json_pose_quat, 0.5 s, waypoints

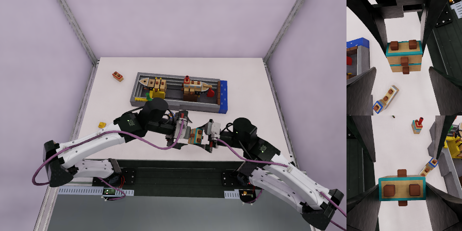R 128 -76 216, 24 93 -27, 95 -17 25, 63. L 130 -36 247, -4 -90 -43, -92 20 -33, 85. Camera -168 6 935, 48 2 -88, 2 -100 -2
{"right": {"position": [0.128, -0.076, 0.216], "rotation": [0.305, -0.560, -0.566, -0.522], "gripper": 0.063}, "left": {"position": [0.130, -0.036, 0.247], "rotation": [0.308, 0.461, -0.709, 0.435], "gripper": 0.085}}

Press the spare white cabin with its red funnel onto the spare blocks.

{"right": {"gripper": 0.022}, "left": {"position": [0.135, -0.021, 0.219], "rotation": [0.286, 0.509, -0.714, 0.387], "gripper": 0.086}}
